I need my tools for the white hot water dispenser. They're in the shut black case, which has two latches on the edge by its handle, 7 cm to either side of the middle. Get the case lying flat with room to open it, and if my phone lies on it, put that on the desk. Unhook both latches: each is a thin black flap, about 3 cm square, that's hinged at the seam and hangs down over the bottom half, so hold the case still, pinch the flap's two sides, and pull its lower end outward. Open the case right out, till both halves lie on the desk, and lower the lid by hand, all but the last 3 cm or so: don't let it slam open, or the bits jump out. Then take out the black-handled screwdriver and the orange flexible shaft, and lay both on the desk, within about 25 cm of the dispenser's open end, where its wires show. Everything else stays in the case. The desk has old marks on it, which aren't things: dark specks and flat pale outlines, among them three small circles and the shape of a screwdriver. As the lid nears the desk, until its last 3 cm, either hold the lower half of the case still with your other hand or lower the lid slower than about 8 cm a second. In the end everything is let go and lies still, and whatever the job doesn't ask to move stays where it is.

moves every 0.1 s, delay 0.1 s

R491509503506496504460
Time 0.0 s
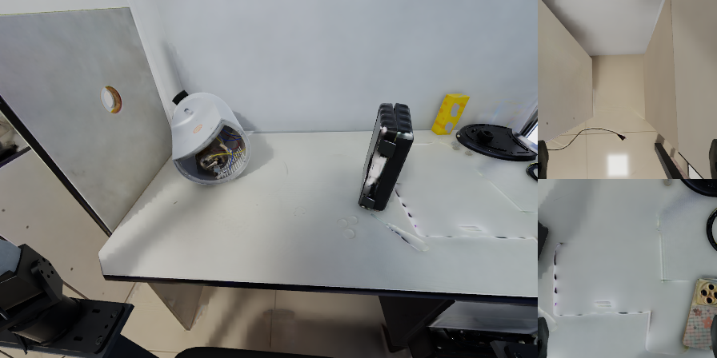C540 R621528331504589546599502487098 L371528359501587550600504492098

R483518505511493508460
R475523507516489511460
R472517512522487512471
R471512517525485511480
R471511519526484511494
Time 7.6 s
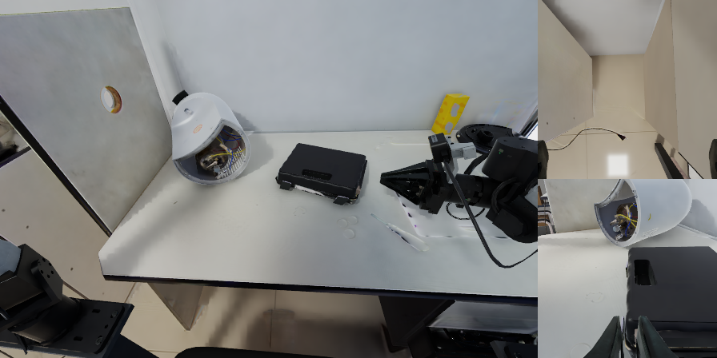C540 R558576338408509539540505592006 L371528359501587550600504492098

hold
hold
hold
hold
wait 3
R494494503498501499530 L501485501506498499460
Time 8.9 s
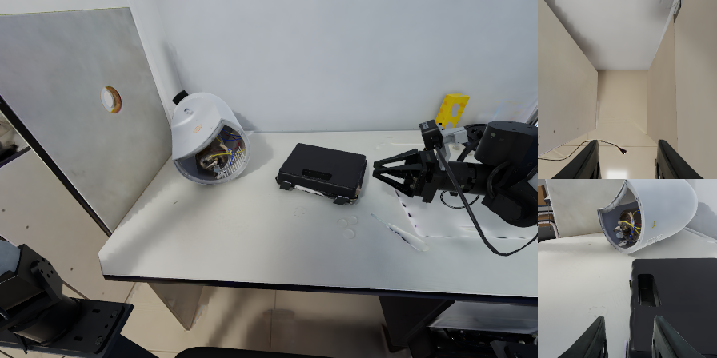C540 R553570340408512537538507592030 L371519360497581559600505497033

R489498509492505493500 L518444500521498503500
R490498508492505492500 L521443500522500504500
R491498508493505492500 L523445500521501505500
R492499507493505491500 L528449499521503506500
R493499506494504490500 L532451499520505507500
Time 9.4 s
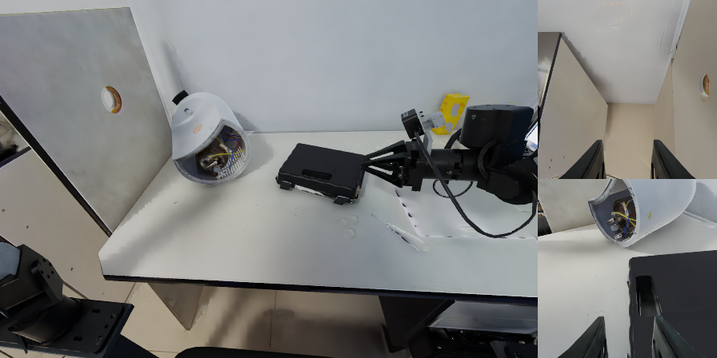C540 R548568344410522539542514590030 L376501359492566575599511501030

R493499506494504490500 L534453498519506507500
R494498505495503490500 L536463498516508508500
R494498504495503490500 L538472498514510508500
R494497503496503490500 L538478497512511508500
R494496503496503489500 L538487496509512508500
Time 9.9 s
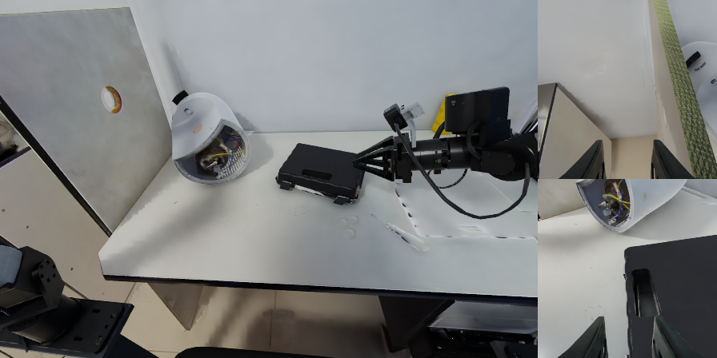C540 R544569346414535538546518587030 L393489358499551586597520489030

R494494502497503489500 L538492497508513509500
R495494502497502490500 L535497499506512509500
R496495501498502490500 L534502498505513509500
R496495502498502489500 L533505498505513509500
R496495501498502489500 L532508498504513508500
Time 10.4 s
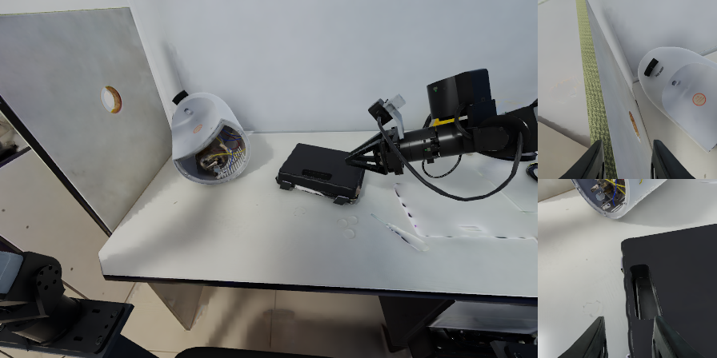C540 R541568348420547537549518585030 L411491356514549586591529470030

R496495502498501489500 L532512498504513508500
R497498501498501489500 L530514498503512507500
R497500501497501489500 L531518498502512507500
R498504500497500491500 L521509499504508505500
R499505500497500490500 L519511500503507504500
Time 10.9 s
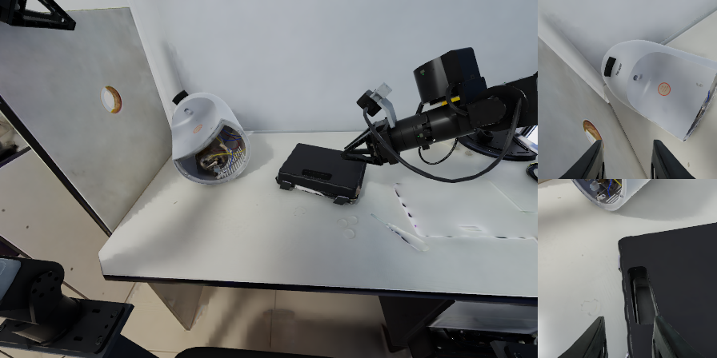C540 R539565349426556536552515584030 L426502353527554580580534451030

R499504500497500490500 L519515499503507503500
R497501500498500489500 L525521498502509502500
R497500500499500491500 L520515499502507501500
R498501500499499491500 L518515500503505500500
R498502500498499490500 L518517500503504498500
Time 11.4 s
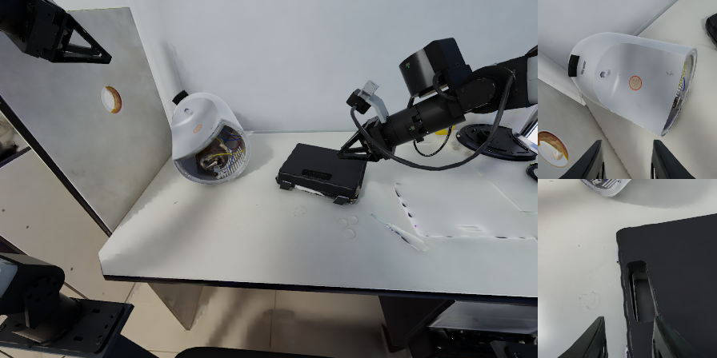C540 R537565350431565533553513584030 L435513352533559574572534440030

R497501501498499489500 L521525498501505497500
R497500500499499491500 L516516500501503497500
R498501499499499491500 L516515502502503495500
R499502499499499490500 L517518501502502494500
R498501500499499489500 L520527499500503493500
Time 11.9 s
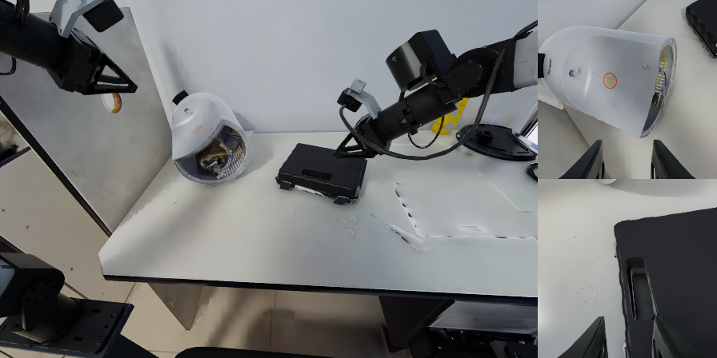C540 R535565351437572531554511584030 L441525350538562568568531434030

R498500499500499491500 L517518500500503494500
R499500499499498490500 L517516501501502493500
R499501499499498490500 L519517500501503491500
R498500500499498489500 L523527497499504491500
R499501498499498491500 L519518498500503492500
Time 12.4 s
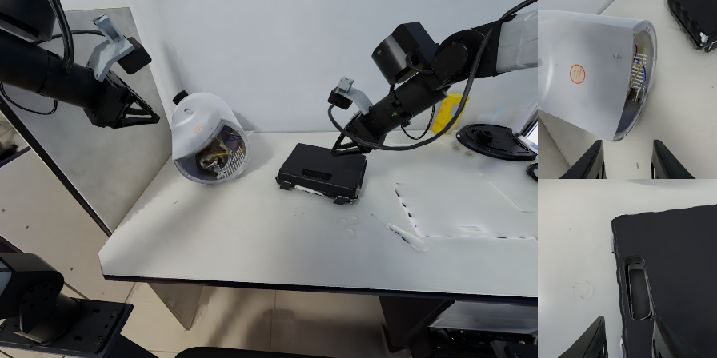C540 R534564352444578529554507584030 L446540348542565563566525430030

R500501497499498490500 L520515499500503491500
R500501498499498489500 L520516500501503490500
R498500499500497489500 L522526498499503490500
R499501498500498491500 L518519498499503491500
R500502497500498490500 L520516498500502490500
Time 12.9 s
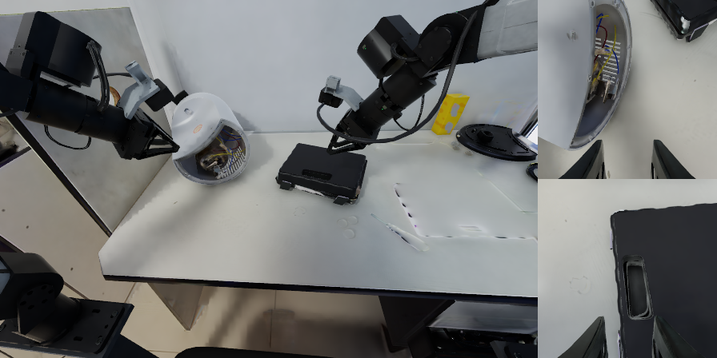C540 R532564352451583527552503585030 L452554346547567557565517426030

R501501498499497489500 L521517500500502490500
R499500499500497489500 L522526497498503490500
R500500498500497491500 L519520499498502491500
R502502496499497491500 L518515500499502491500
R502502497499498491500 L517509501500502492500
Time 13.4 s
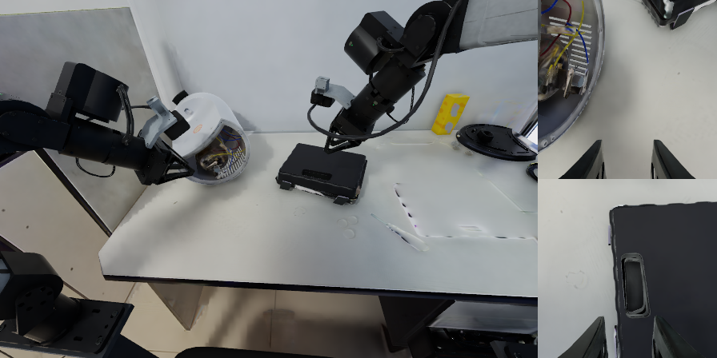C540 R530563353459587525551499586030 L456567344552568552564509424030

R500501498500498492500 L516509500500502492500
R500501497500498493500 L514509500500502493500
R501501497500498494500 L513506500500502494500
R501500498500498495500 L512503500500502494500
R501500498501498495500 L511502500500501495500
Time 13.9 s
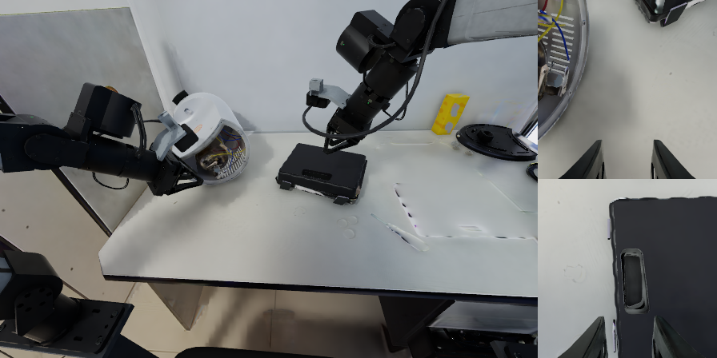C540 R530563353464590524550497587030 L459573343555567550564505423030

R501500498501498495500 L510502499500501495500
R500500498501498495500 L509504499500501496500
R500500498501498496500 L508504499500501496500
R500500499500498497500 L507502499500501496500
L507499500501501496500
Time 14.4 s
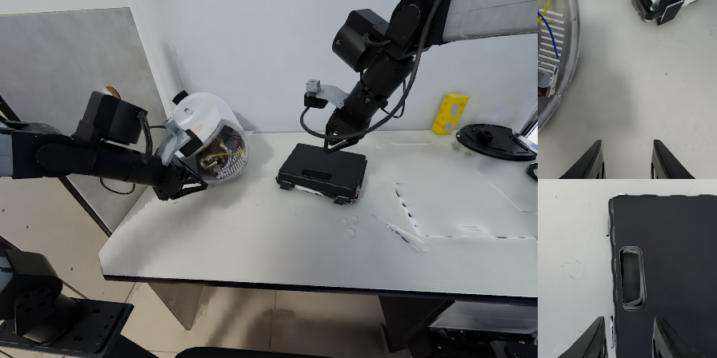C540 R530563353467591524548494587030 L461576343556567549563503423030

L506496500501501496500
L506496500501501497500
L505497499500501497500
L505497499500501497500
L504498500
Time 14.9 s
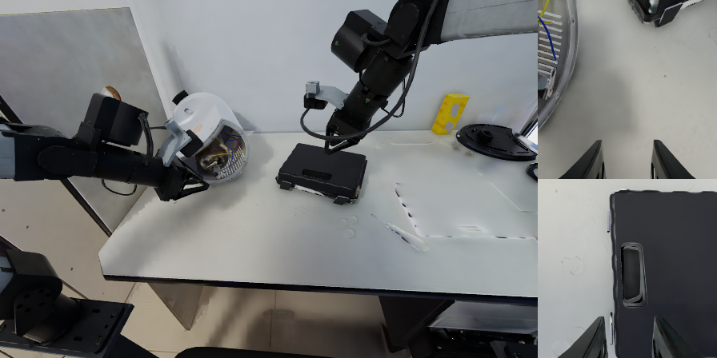C540 R530563352468592523547494588030 L462576343557566549563502423030

L503498500
hold
hold
hold
hold
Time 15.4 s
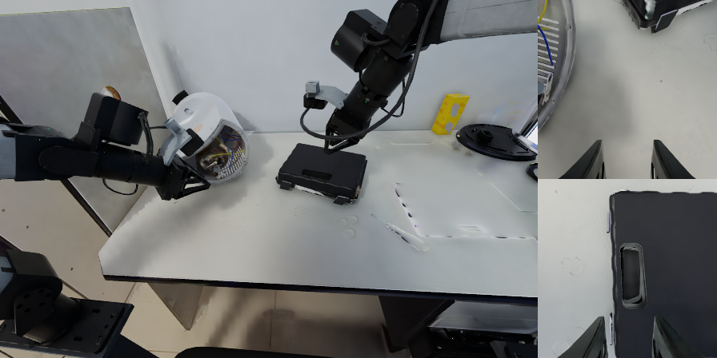C540 R530563352468592523547494588030 L462575343559565548563501422030

R496515501496500496500
R492529502492500493500
R492537501489500491500
R494544498489500491500
R496542497490501491500
R495536499493501493500
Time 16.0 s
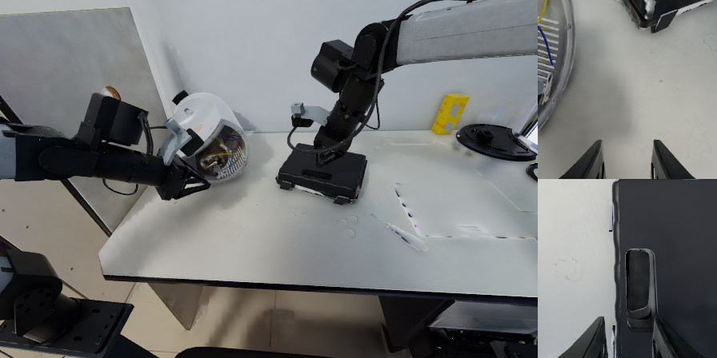C540 R526575354475596514545498589030 L463575343559565548563501422030

R496524500495502495500
R497521499497502497500
R498518500
R497518501
R498520500
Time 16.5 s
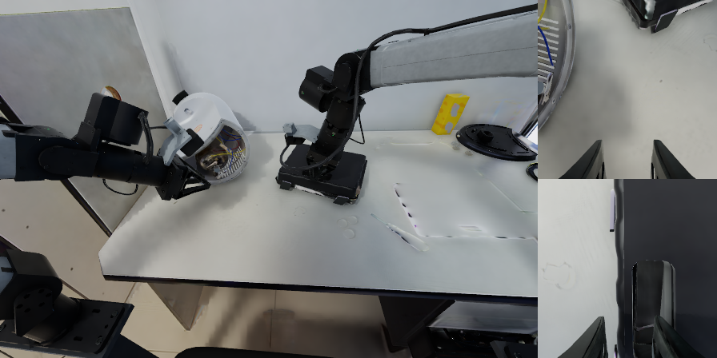C540 R524584355480597510545500589030 L463575343559565548563501422030

R499522499
R500521498
R500519499
R500518499
R500518498
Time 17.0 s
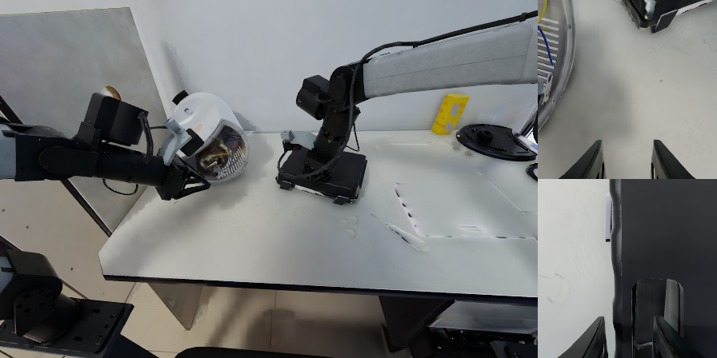C540 R523589355480597510545500589030 L463575343559565548563501422030

R500517498
R501514497
R502511497
R503509497
R503509496
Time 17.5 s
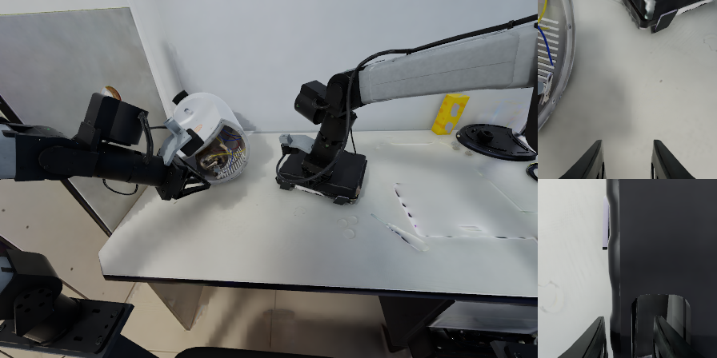C540 R522591356479597510545500589030 L463575343559565548563501422030

R503509496
R503508496
R501504498
R501502499
hold
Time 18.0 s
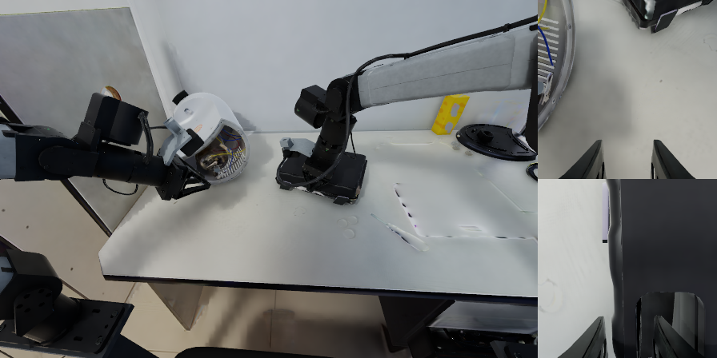C540 R523593355481598509546501589030 L463575343559565548563501422030

hold
R500500500500500500470
R500500500500500500470
R500500500500500500487
R500500500500500501487
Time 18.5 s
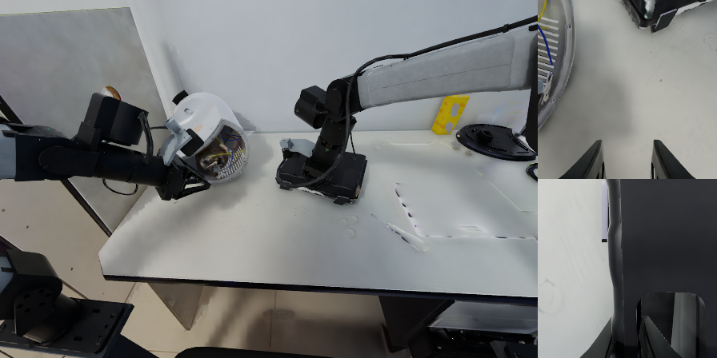C540 R523593355481598509546500589014 L462576343559565548563501422030

R500500500500500501487
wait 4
R488499491500505501490
R476498483500511501490
R472498480500513501490
R465498473499516501490
R462498470498517501490
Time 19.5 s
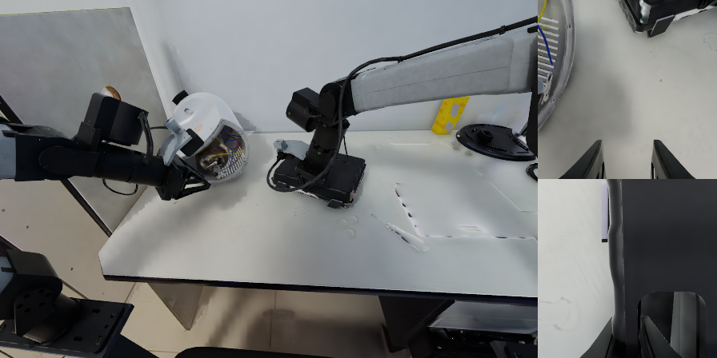C540 R518593352483598513554498584014 L462576343559565548563501422030

R467498474498515501490
R466498475498517501490
R468498478498517501490
R469498479498517501490
R478498483498512501490
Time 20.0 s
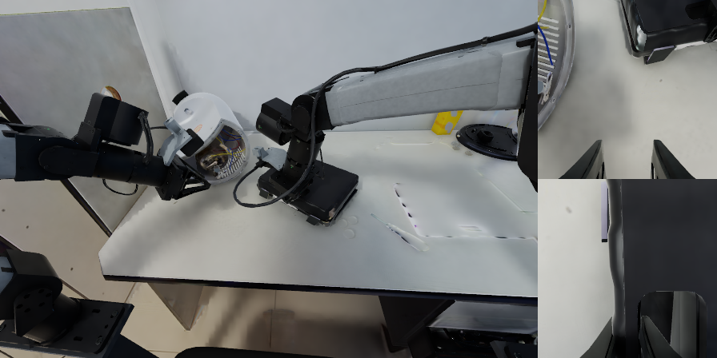C540 R505593344485598516568498573014 L462576343559565548563501422030

R482498484498511501490
R484498486498510501490
R484498488498510501490
R484498487498508501490
R486498487498507500490
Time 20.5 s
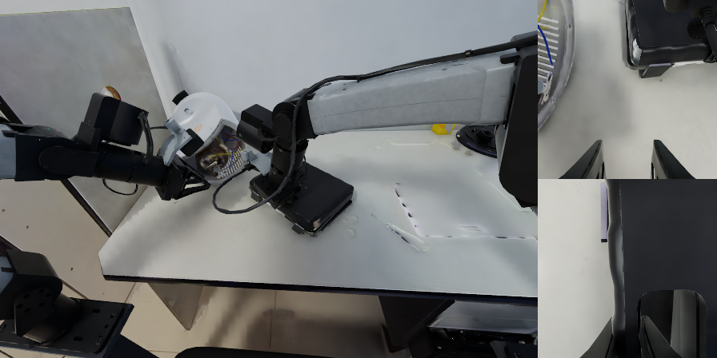C540 R499593340487597519577498564014 L462576343559565548563501422030

R488498487498506500490
R488498487498505500490
R488498487498505501490
R489498488498504501490
R491498489498503501490
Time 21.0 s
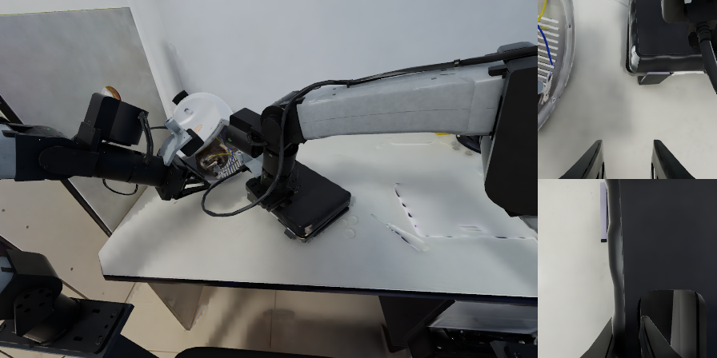C540 R496593338488597520581498558014 L462576343559565548563501422030

R492498491
R494498492
R494498493
R494498493
R494498493
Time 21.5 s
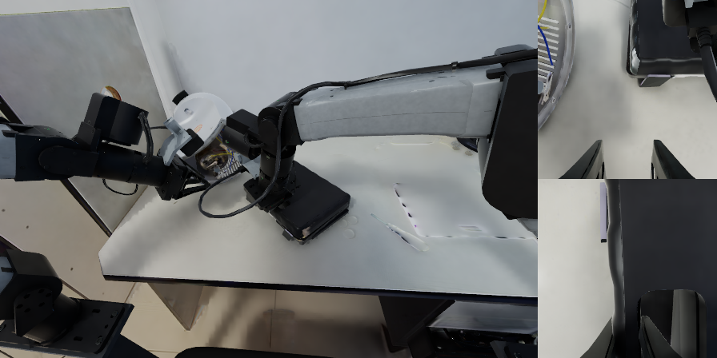C540 R495593337489597520582498557014 L462575343559565548563501422030

R495498493
R496498494
R497498495
R498499497
R499498498
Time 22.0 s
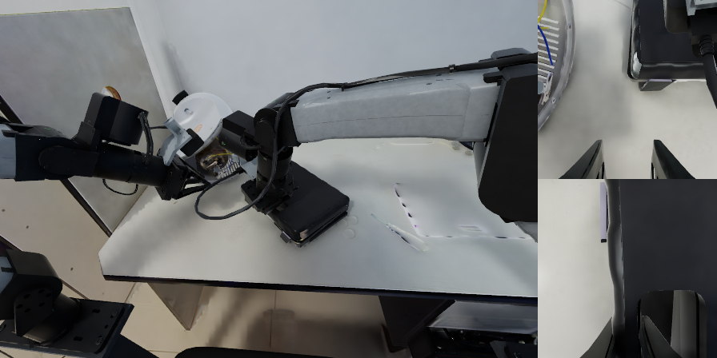C540 R494593336489597520583498556014 L462575343559565548563501422030

R499498499
R499499499
R499499499
R499499499
R499499499
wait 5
R500499500500499500517
R500499500500499500517
R500499501500500500514 L509504492500501501500
R504499508504501498500 L517507484
